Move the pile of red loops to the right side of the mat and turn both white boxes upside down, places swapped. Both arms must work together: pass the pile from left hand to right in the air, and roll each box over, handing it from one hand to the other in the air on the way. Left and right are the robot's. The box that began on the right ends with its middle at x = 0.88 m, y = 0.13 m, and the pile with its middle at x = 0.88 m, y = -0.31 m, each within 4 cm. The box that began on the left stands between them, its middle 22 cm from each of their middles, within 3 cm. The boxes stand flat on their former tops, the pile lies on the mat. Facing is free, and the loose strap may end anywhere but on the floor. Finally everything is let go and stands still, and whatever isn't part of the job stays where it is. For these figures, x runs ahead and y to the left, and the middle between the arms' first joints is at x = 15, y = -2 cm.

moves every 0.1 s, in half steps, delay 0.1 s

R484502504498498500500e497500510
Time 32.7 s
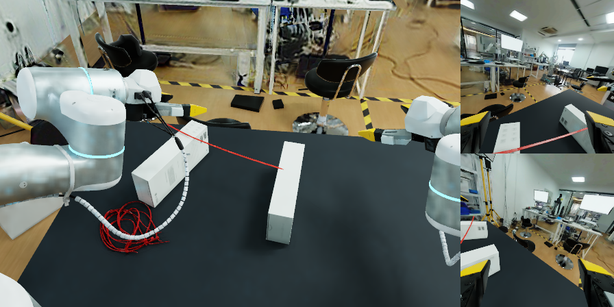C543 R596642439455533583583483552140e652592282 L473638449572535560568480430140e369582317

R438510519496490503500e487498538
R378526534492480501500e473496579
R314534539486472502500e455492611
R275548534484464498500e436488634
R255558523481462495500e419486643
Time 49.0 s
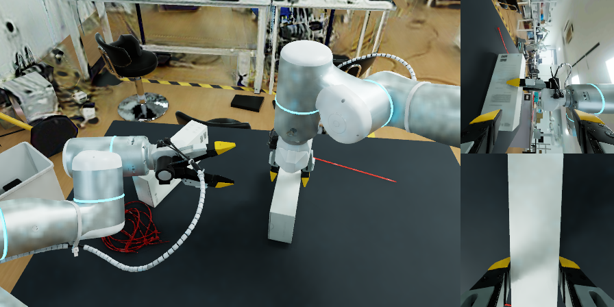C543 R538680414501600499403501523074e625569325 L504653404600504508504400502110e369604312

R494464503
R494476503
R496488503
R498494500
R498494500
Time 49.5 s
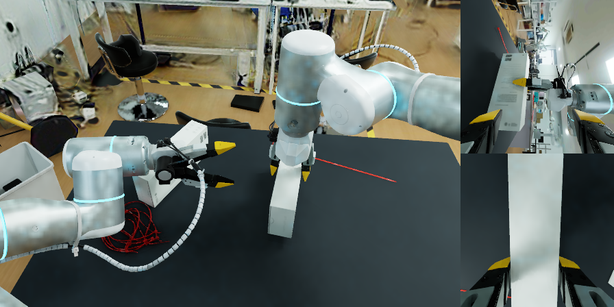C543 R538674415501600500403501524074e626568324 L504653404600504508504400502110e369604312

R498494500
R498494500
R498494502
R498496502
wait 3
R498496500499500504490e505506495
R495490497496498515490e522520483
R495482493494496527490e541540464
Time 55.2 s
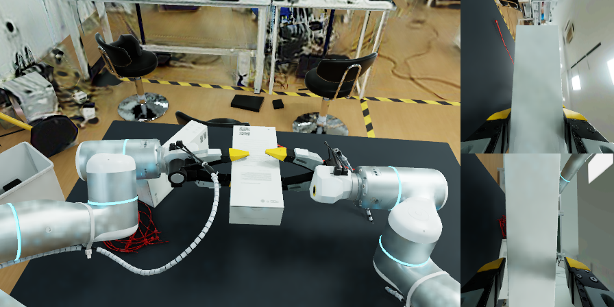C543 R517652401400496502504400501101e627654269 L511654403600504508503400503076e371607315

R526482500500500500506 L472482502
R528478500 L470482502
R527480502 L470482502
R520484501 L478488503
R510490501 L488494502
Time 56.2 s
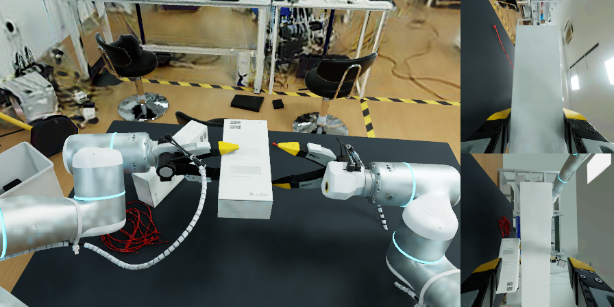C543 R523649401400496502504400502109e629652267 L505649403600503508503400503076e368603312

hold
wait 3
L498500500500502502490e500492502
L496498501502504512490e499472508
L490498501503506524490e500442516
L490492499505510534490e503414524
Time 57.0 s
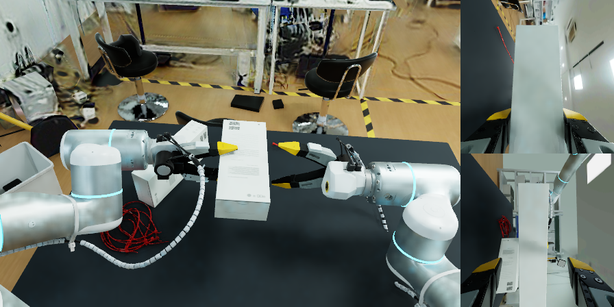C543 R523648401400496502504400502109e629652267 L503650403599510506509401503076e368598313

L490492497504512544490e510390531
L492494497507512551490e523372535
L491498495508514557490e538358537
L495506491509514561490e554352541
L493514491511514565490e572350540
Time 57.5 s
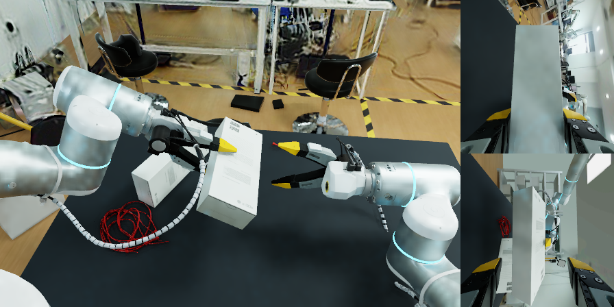C543 R523648401400496502504400502109e629652267 L498650402585552499552415498076e374568320

L492522487512512567490e588356538
L490530487512510567490e602366538
L488538484513510563490e612380534
L484544484514512559490e618398532
L479546483512510555490e619416529
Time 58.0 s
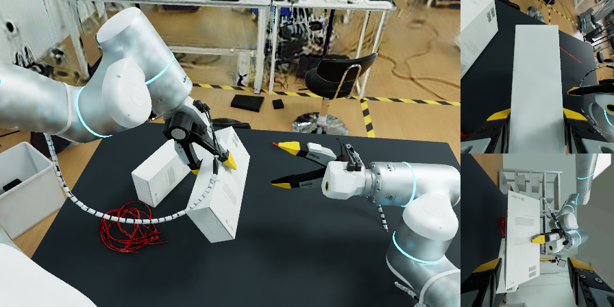C543 R523648401400496502504400502109e629652267 L493658399541591501590459487076e396535328

L478546487511508549490e613434526
L477542491512508541490e602452522
L478536491511508533490e585466516
L481528493507506523490e564478511
L490516497504504514490e537488507
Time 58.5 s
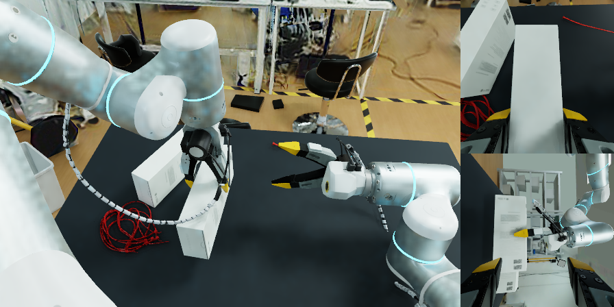C543 R523648401400496502504400502109e629652267 L486668396507599509598495480076e420520333

L494506501501502506490e515496504
hold
L497500505
L495500505
L495500505
L497500505
L496500503
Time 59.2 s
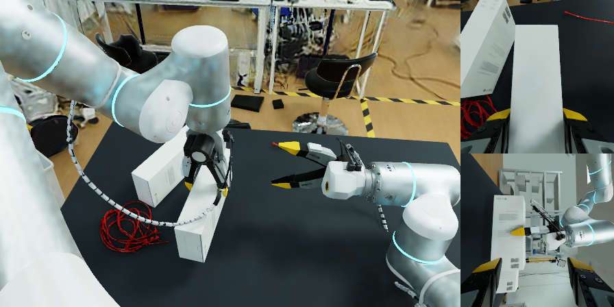C543 R523648401400496502504400502109e629652267 L485670395501599510597501478076e425519334

hold
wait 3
L500512502
L500524500
L501530496
L501532494e482530519
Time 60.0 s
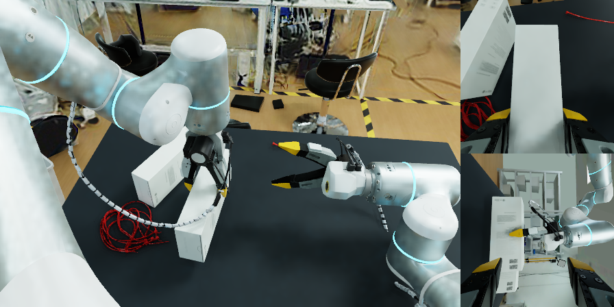C543 R523648401400496502504400502109e629652267 L485672396501599511598501478076e425520335

L504532497e477534520
L504528501
L502530500
L502532498502500500490
L501532496
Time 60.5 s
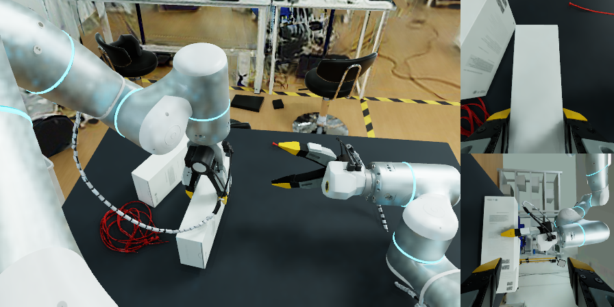C543 R523648401400496502504400502109e629652267 L485679396501599511598501478076e423526339

L501524494e492520513
L501516496e487518508
L504508499
L502506500
L502504498500500500525
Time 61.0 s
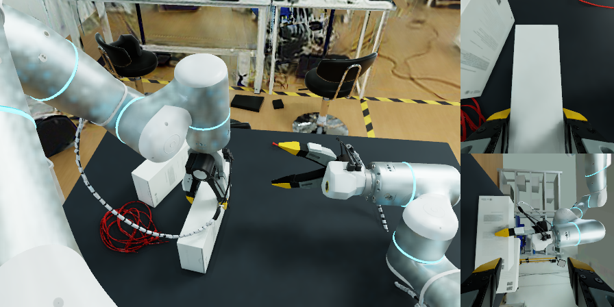C543 R523648401400496502504400502109e629652267 L485683396501599511598501478076e423529341

L502502498500500500525
L502502498500500500519
hold
hold
hold
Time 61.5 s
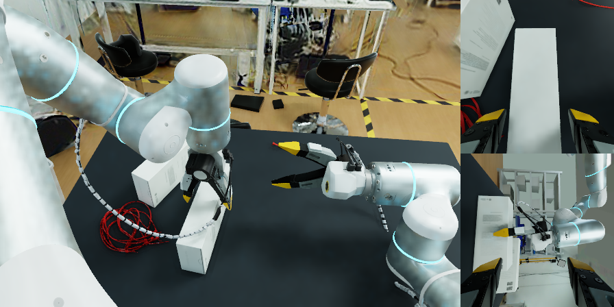C543 R523648401400496502504400502109e629652267 L485683396501599512598501478099e423529341

hold
L502488498498500500511
L502476498498500500511
L503466504502500498505
L501466504
L498466502
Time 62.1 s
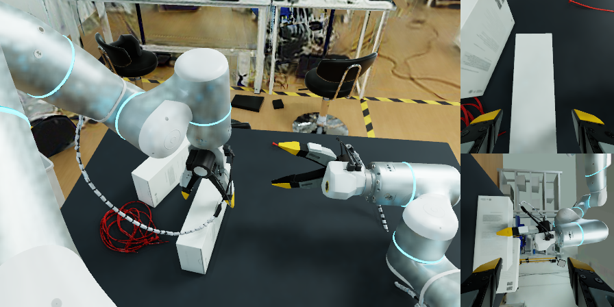C543 R523648401400496502504400502109e629652267 L486679395501599511598501478109e421527340

L498466502
L498466502e479490481
L498466502e479490481
L503464506
L503476504
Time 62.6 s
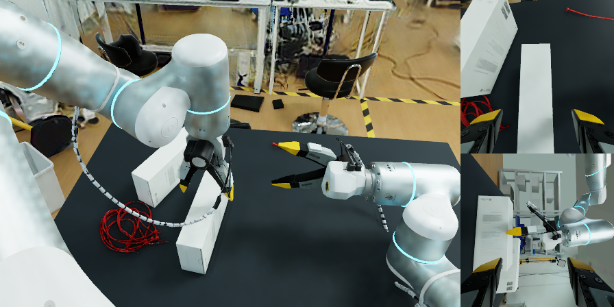C543 R523648401400496502504400502109e629652267 L485672395501599511598501478109e418524336

L502488502
hold
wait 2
L496496515500502500500e494504501
L489488552506510497500e468524505
L479478604513518492500e436554507
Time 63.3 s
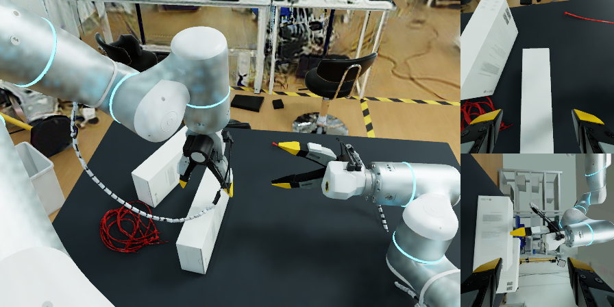C543 R523648401400496502504400502109e629652267 L485670398502599512597501475109e415526334

L458474643515522490500e415582510
L435480665517520492500e409604511
L419494667517518492500e415620512
L410510650513516492500e427624511
L409526624509510495500e445618508
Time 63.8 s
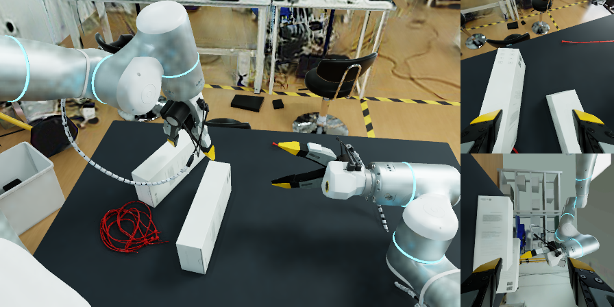C543 R523648401400496502504400502109e629652267 L472666431512597522588500452109e396546337

L422532592506506497500e463596507
L449526556e480562505
L479512525e494526503
L497504507
hold
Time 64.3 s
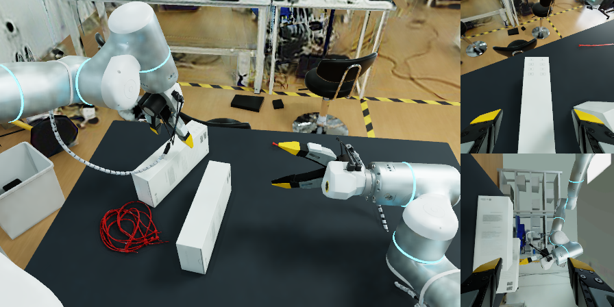C543 R523648401400496502504400502109e629652267 L459671447515596525586500449109e389564338

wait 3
L502514500
L500526500502502500500
L498532498
L495534497
L498532500
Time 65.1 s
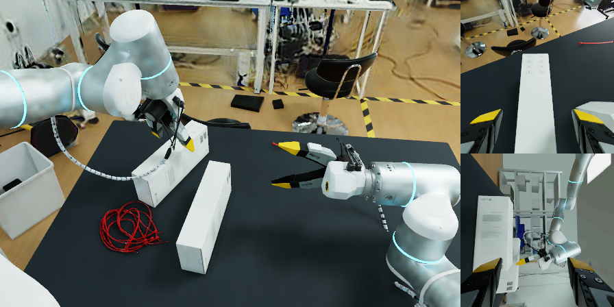C543 R523648401400496502504400502109e629652267 L459675446516595525585500448109e389567338

L498532500
L498532500
L496530499
L496522499
L498514500
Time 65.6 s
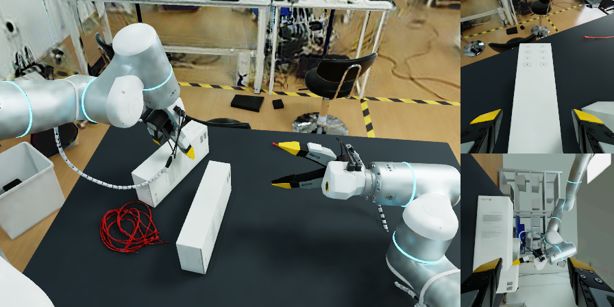C543 R523648401400496502504400502109e629652267 L459682446516595525585500448109e389570340

L498506502500500500460
L500502500500500500460
L498500500500500500460
L498500500500500500464
L498500500500500500464
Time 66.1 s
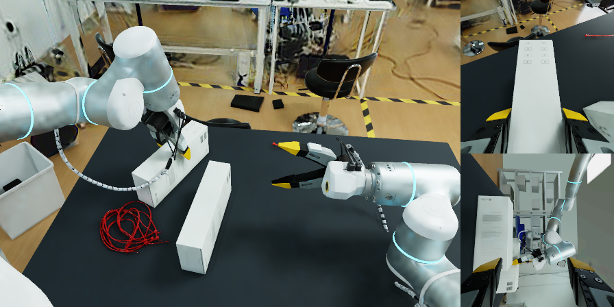C543 R523648401400496502504400502109e629652267 L459683446516596525585500448077e389571340

L500500500500500500464
L500488500
L500476500
L500466502
L501460506
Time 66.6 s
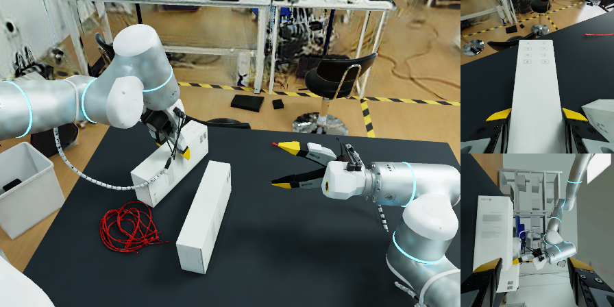C543 R523648401400496502504400502109e629652267 L459682446515596524585500447077e389570339

L501460506
L501462506
L502462502496496486490
L504462497492494473490
L496464501491490467490
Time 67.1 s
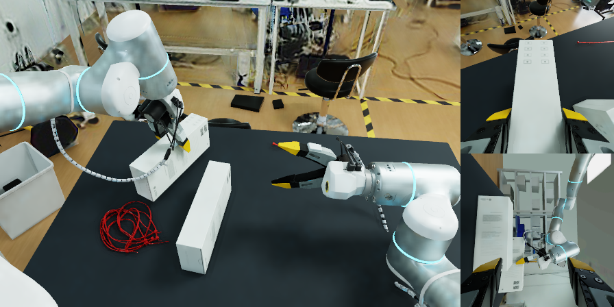C543 R523648401400496502504400502109e629652267 L460674445521595522585494448077e387569337

L488464502489490467490
L490462503489490467490
L493460505491488465490
L492462503491490465490
L490464501489490467490
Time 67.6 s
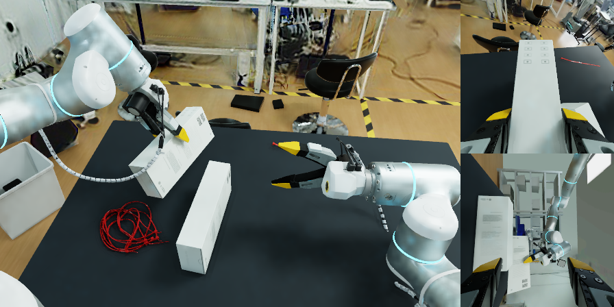C543 R523648401400496502504400502109e629652267 L461667443547587514582464455077e379580331

L490464501489490467490
L494462503491490467490
L494462501489490467490
L492462501489490467490
L492464503489490467490
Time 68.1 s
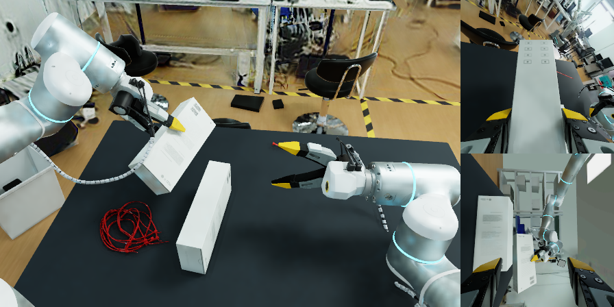C543 R523648401400496502504400502109e629652267 L461660441569572509570437466077e375591325

L492464501489490467490
L492476503495494480490
L493488505499496492490
L499488504
L501488504
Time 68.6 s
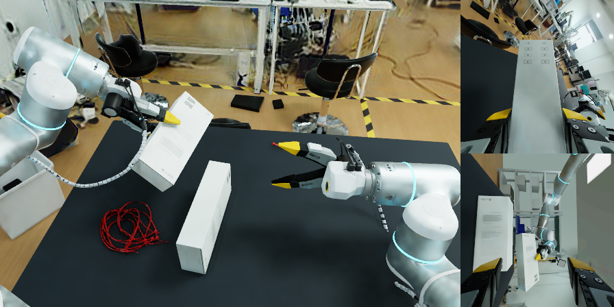C543 R523648401400496502504400502109e629652267 L460656440580560508560424473077e374599322

L501490504
L501490504
L500492502
L500496502
hold
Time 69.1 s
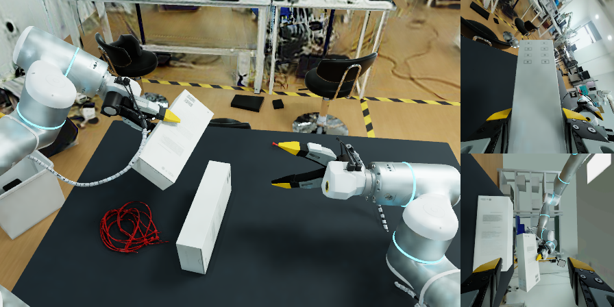C543 R523648401400496502504400502109e629652267 L460654441580559509559424473077e374601322

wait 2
L542486470491500481490e496528486
L626444403467500442490e494592458
L674404344449504414490e498640432
L638412353457510427490e505624435
L563458418481508466490e503560463
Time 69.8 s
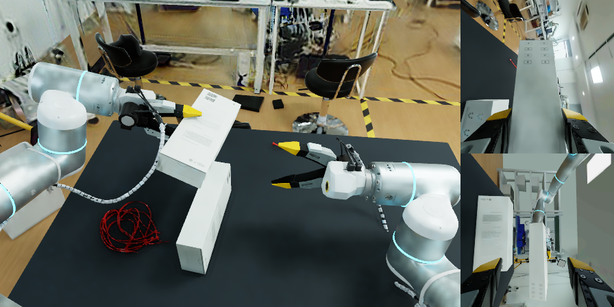C543 R523648401400496502504400502109e629652267 L483640423598522499522403496076e373615315

L513492476497502492490
hold
hold
hold
hold
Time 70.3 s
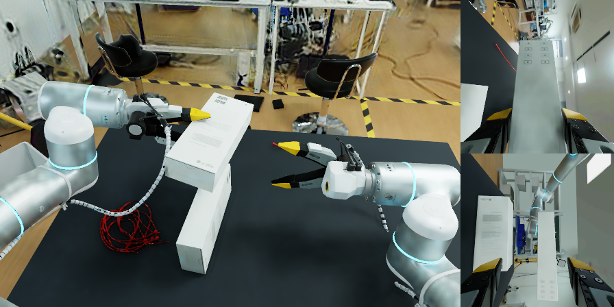C543 R523648401400496502504400502109e629652268 L487637417599513496513401500076e374622311

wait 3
R458480500501496506500e486512516
R380440497505490518500e456532549
R351426487505486520500e448534560
R406452481503490510500e471516537
R479486497
R505504503
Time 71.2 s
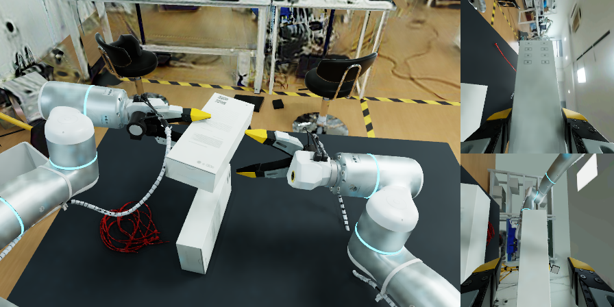C543 R503637399401486496514401499109e622657276 L487637417599513496513401500076e374622311

R502504502
R502502502
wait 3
R489500506 L510500497
R479498509502500502500 L521502493
R471496508 L527502488
R471498506 L527502488
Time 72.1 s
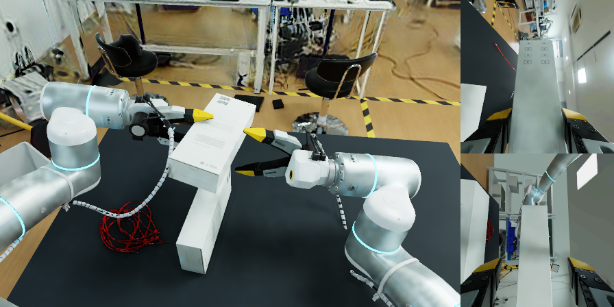C543 R501638401401486497514401500109e621657277 L489637416599514497514401500076e374623311

R475498506 L525502490
R482498503 L517500493
R490498499502498500460 L509498495
R496500501500498500460 L504498499
R496498499500498500460
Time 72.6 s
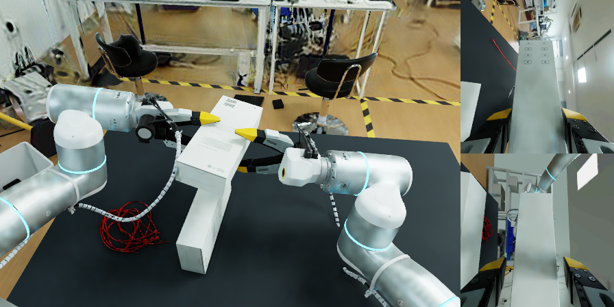C543 R498638403401486497515401499086e619658279 L493638415599513496513401500076e374624311

R496498499500500500463
R496498499502500500467
R495498497502498500467
R495498497502498500467 L504498497
R496498499 L504498497500502500524
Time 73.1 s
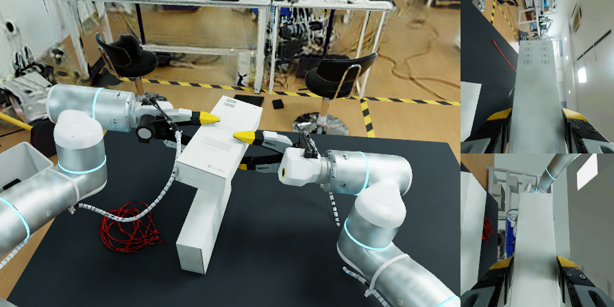C543 R498638403401485496515401499073e619658280 L493638415599513497513401500076e374624311

R495498497 L504498497500502500524
R496496499 L504500499500500500519
R500492500 L498504502
R500492500 L496504501
R502494500 L496504501
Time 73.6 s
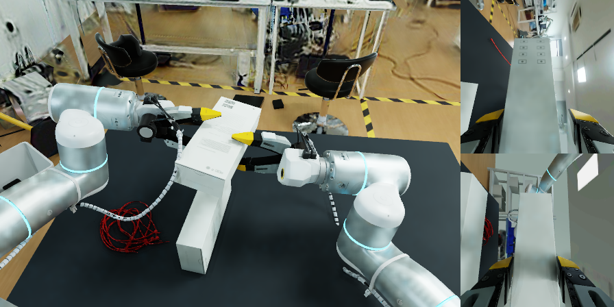C543 R497638402401486496514401499073e619658280 L494637415599513496513401500099e375624312

R502494500 L496504501
R506492499 L492498501
R510492499 L488494504
R514492496 L487490506
R514496498 L487488508
R512496498 L489490506
